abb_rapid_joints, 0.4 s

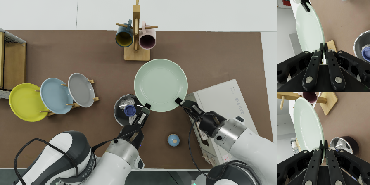R joints 29 -29 -2 -147 56 163 23, 483 -157 298, 55 58 -60, -41 -44 -80, 7. L joints -45 -13 -2 -132 55 169 28, 461 -35 301, 70 -41 -59, -51 30 -81, 7. Camera 451 0 864, 12 -1 -99, 0 -100 1
T_ROB_R: MoveAbsJ [29.0,-29.3,-2.2,-147.3,55.8,162.5,23.1], vmax, fine, tool0;
T_ROB_R: g_MoveTo 6.8;
T_ROB_L: MoveAbsJ [-45.1,-13.0,-1.6,-132.4,55.5,169.3,28.2], vmax, fine, tool0;
T_ROB_L: g_MoveTo 7.0;

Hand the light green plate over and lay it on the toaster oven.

T_ROB_R: MoveAbsJ [28.6,-29.7,-1.8,-147.8,55.1,162.5,23.5], vmax, fine, tool0;
T_ROB_R: g_MoveTo 0.3;
T_ROB_L: MoveAbsJ [-45.1,-13.4,-1.4,-132.8,55.4,169.7,28.1], vmax, fine, tool0;
T_ROB_L: g_MoveTo 31.6;
